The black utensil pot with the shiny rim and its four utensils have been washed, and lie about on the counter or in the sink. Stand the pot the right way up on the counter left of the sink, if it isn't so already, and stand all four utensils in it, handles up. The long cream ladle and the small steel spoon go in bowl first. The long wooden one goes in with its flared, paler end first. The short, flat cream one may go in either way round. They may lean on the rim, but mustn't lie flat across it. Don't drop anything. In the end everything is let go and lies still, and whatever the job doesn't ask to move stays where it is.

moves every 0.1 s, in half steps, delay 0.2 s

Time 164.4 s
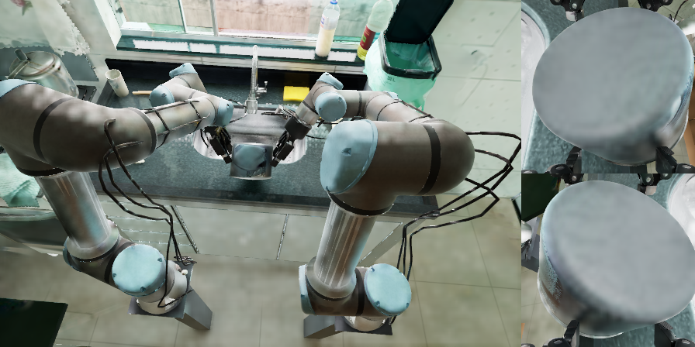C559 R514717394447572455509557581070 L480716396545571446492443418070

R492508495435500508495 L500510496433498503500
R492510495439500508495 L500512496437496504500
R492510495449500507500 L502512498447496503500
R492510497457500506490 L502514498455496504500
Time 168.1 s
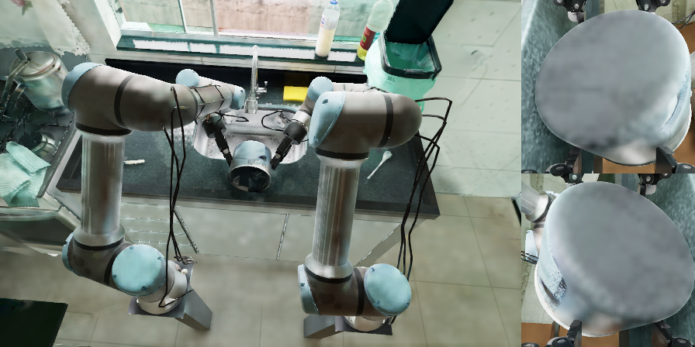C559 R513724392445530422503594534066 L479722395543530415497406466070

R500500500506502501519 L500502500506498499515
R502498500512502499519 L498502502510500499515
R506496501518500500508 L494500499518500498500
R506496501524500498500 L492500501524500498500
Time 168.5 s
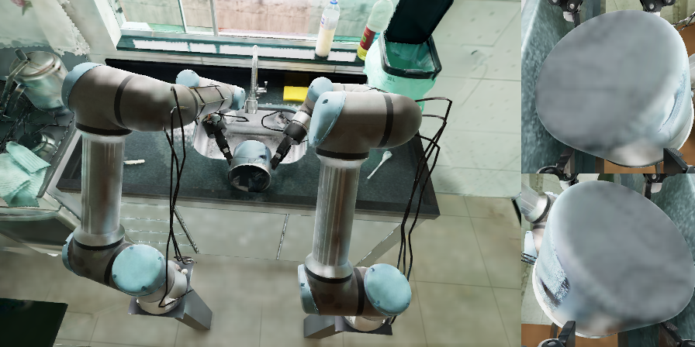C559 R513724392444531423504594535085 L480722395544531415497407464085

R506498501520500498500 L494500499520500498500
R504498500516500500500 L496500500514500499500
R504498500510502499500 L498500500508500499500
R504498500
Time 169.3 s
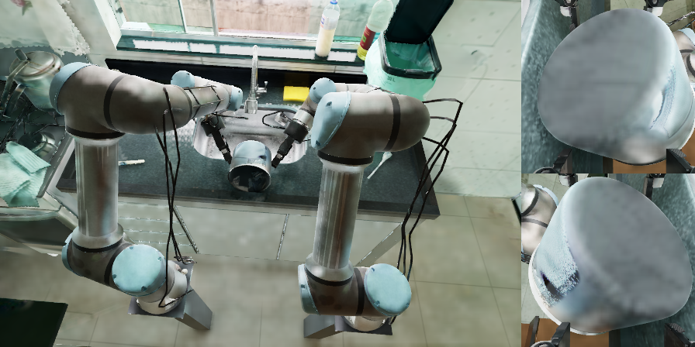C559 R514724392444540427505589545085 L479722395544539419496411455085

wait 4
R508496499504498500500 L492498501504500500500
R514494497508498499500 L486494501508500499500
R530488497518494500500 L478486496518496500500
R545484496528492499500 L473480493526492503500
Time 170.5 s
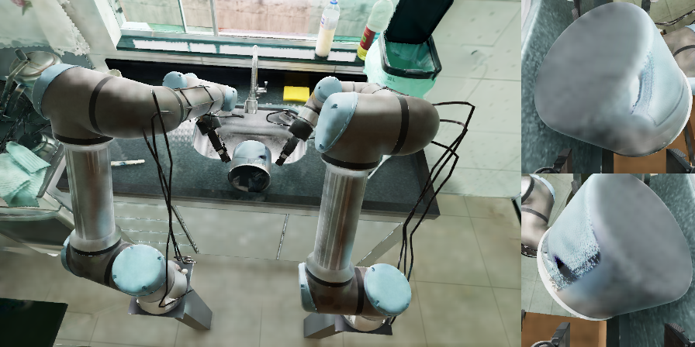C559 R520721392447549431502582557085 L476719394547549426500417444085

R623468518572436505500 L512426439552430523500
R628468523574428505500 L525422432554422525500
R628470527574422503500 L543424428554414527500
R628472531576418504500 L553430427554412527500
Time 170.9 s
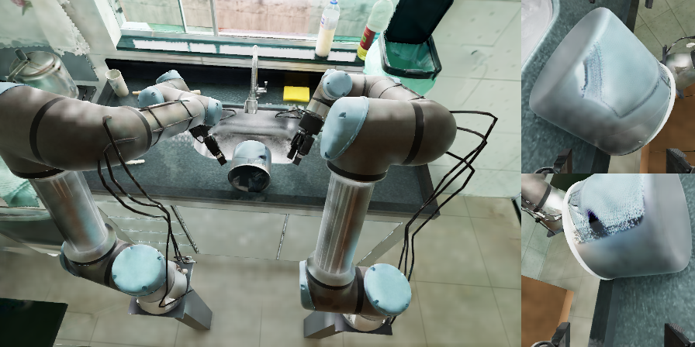C559 R534718393461567437485563576085 L475711388556568452522432430085

R623478534576418504500 L569438428554408527500
R621484540576418504500 L583446432554406525500
R616490546574418503500 L596462439556404526500
R612496549574416503500 L610474449558402524500
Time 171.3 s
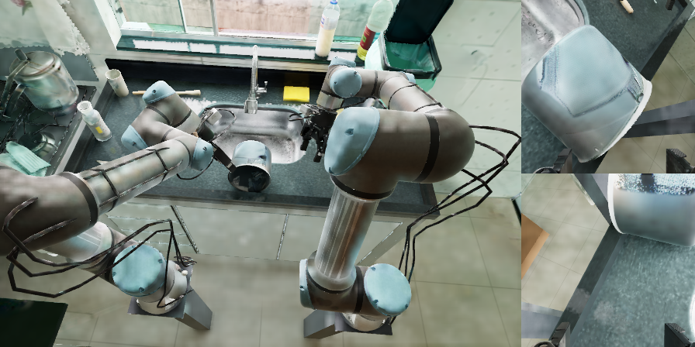C559 R549715397479585452457536583085 L482704379555583488554453430085

R605500553574416501500 L618492461560398524500
R603504554576416502500 L625508472564396522500
R597510554576418502500 L628524485564398522500
R593514555576418502500 L627536495566400523500
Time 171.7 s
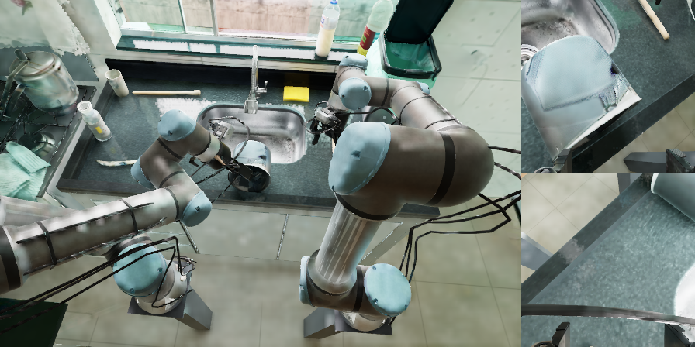C559 R562715403490596475429510570085 L492704374542588521580475446085

R583522552574420503500 L619542500562410520500
R575528552572422503500 L608544505559422518500
R562532544564430502500 L590536505549440515500
R550534539556438502500 L568528503537456510500
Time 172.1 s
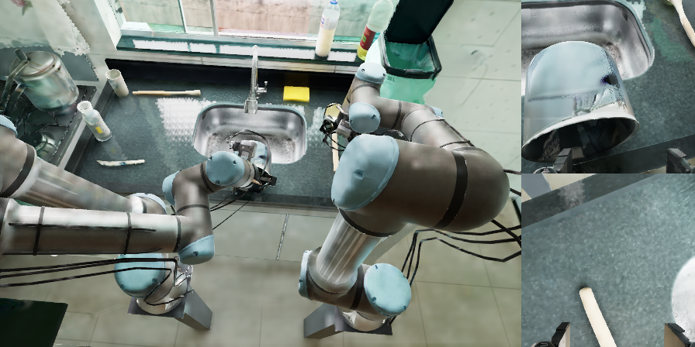C559 R573717410491600504410490542085 L504709374518584551597494477085

R535530530544452500500 L544520502523474506500
R526526523534464499500 L526512501514484503500
R515518516522476500500 L514506499508492503500
R509514509512486499500 L508504499
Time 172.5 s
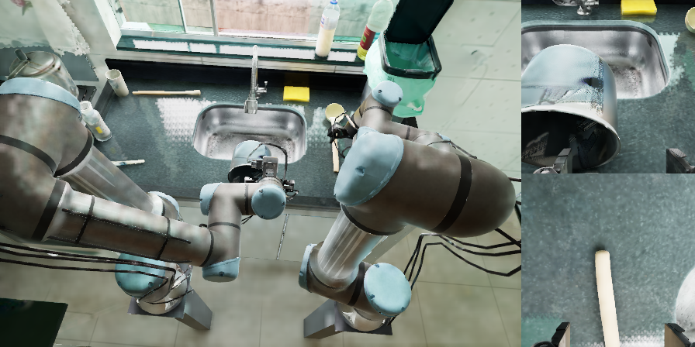C559 R579720414487596524403483516085 L511712374504576565600500493085

R504508504506492501500 L506502501
R502506502
R502504500
R500504500
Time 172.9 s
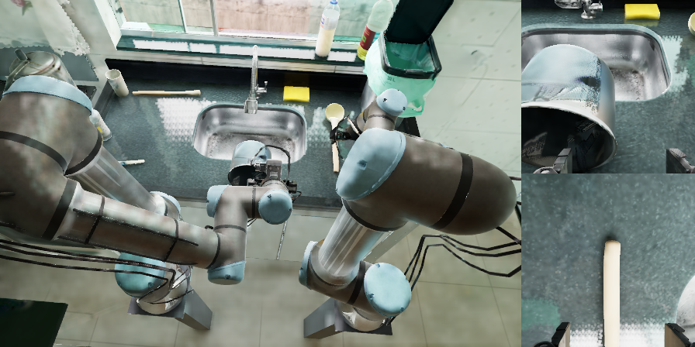C559 R580722416486595528402482510085 L512712374503575566600501495085

hold
hold
hold
hold
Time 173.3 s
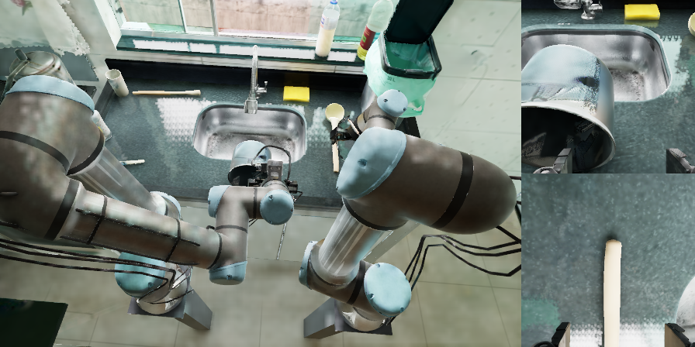C559 R580722416485595528402482509085 L513712374502575567600501495085

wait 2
L497506506500500498460
L497512512500500498460
L495526526500500500460
L496538538
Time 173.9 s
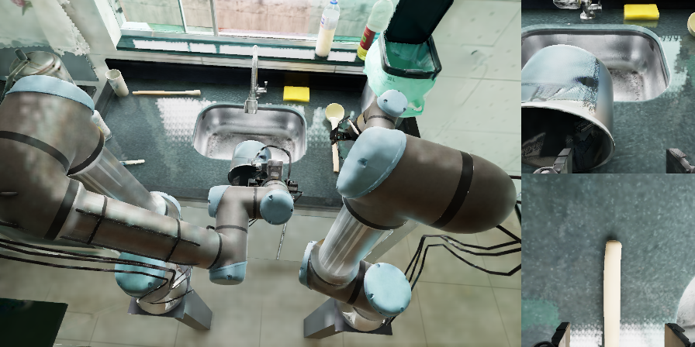C559 R580722416485595528402482509085 L513712375503575566600500495085

L495550548500500500469
L497556554500500500484
L497554550500500500495
L497550546500500500495
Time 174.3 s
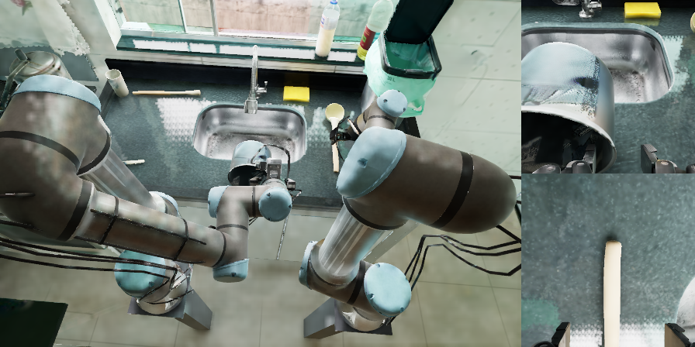C559 R580722416485595528402482509085 L513717379503575566600500495045

L497538534
L497528526
L498518516
L497512510
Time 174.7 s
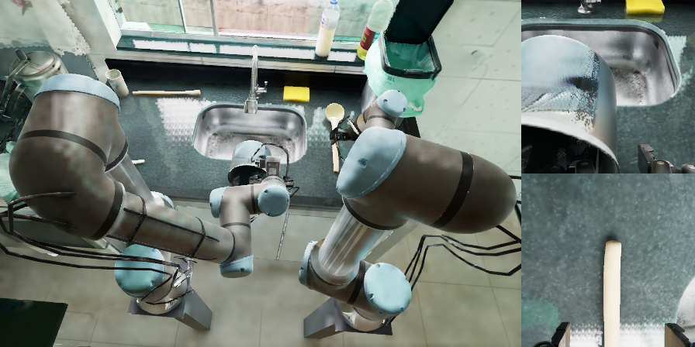C559 R580722415485595528402482509085 L513722384504575566600500495040

L498508504
L498506502
L498504502
hold
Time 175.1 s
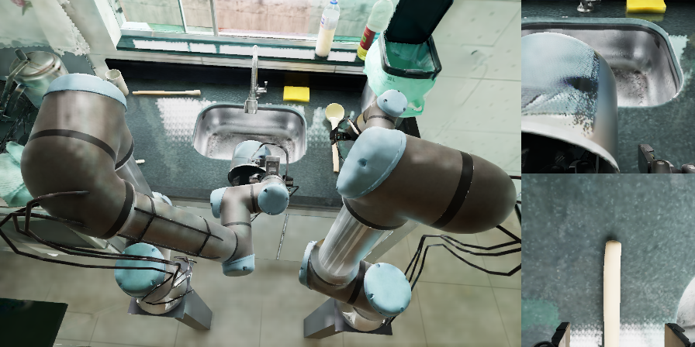C559 R580722416485595528402482509085 L513723385504575566600500495040

hold
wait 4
L500500500500500500460
L500498498500500500460
L500498498500500500460
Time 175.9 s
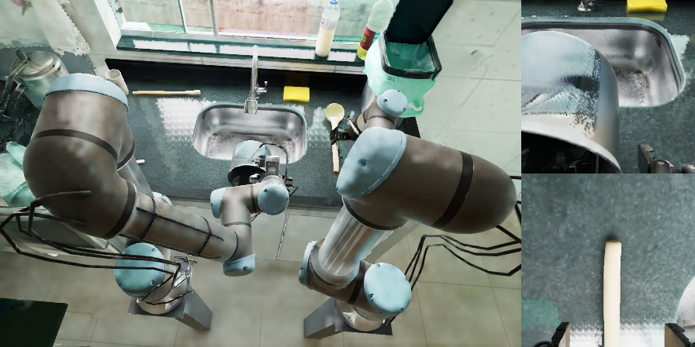C559 R580722416485595528402482509085 L512724385503575566600500495040

hold
L500498498500500500474
L502498498500500500490
L502498500500500500492
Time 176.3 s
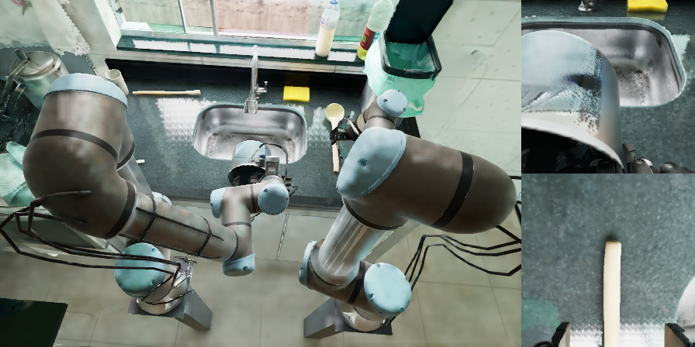C559 R580722416485595528402482509085 L512724385503575566600500495008

L502498500500500500492
L500494504494500501492
L497488506488502503492
L489478511474504503492
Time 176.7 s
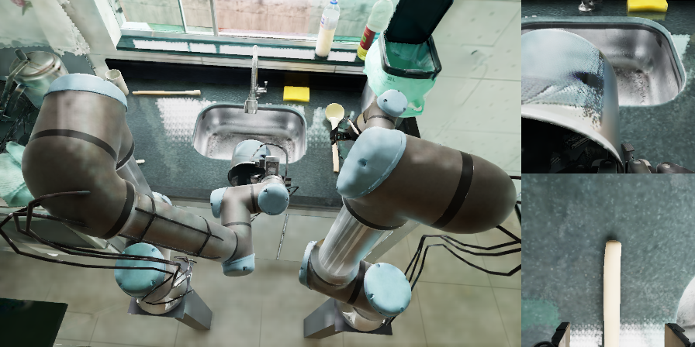C559 R580722416485595528402482509085 L512724385503575566600501495008

L483468514459506506492
L476456520443510508492
L472444523431512511492
L469436527423514510492
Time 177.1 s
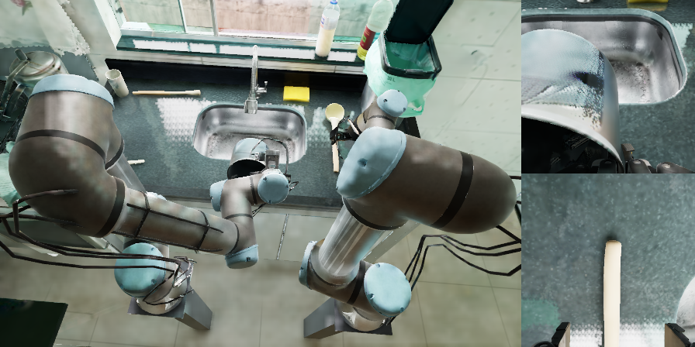C559 R580722416485595528402482509085 L511721386502583556600502493008

L467428527416516512492
L467432525423514510492
L470436523429514509492
L474450520443510506492
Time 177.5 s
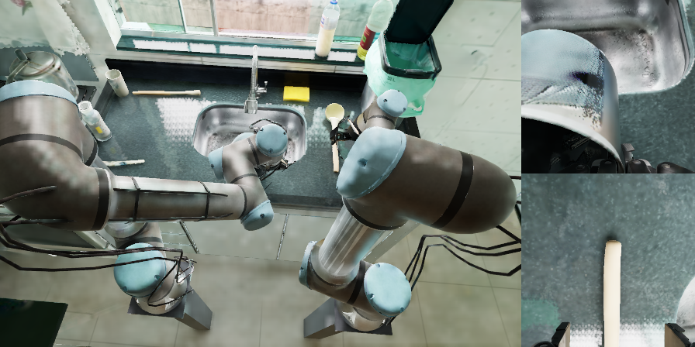C559 R580722416485595528402482509085 L508714389499596527599504486008

L480462516455508506492
L487476511470504503492
L491486507482502502492
L496494504490502501492
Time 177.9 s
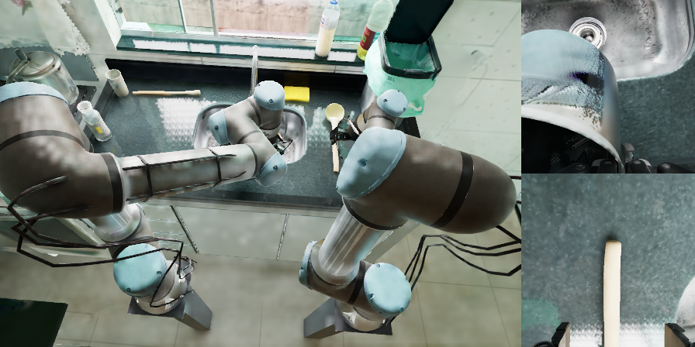C559 R580722416485595528402482509085 L505708391497600504598504481008

L498498502
hold
hold
hold
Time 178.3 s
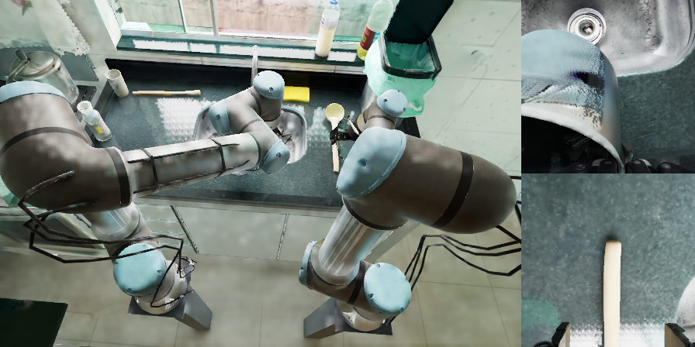C559 R580722416485595528402482509085 L504707392497600500598503480008

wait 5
L487496507498502502492
L477490512496504502492
L452484521489510505492
L431478531483514508492
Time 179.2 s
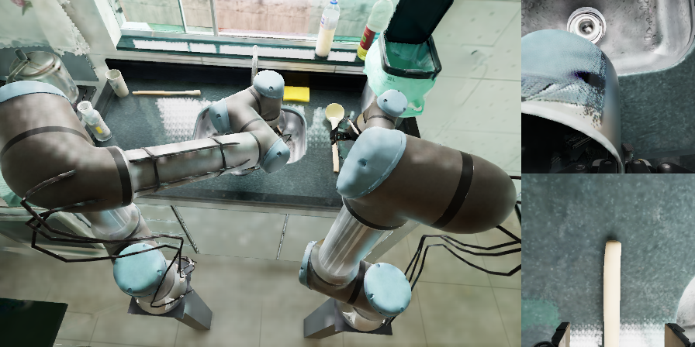C559 R580722416485595528402482509085 L503707392496600499598503480008

L399476544477518512492
L376474556472522515492
L353480566468526517492
L338486572466528519492
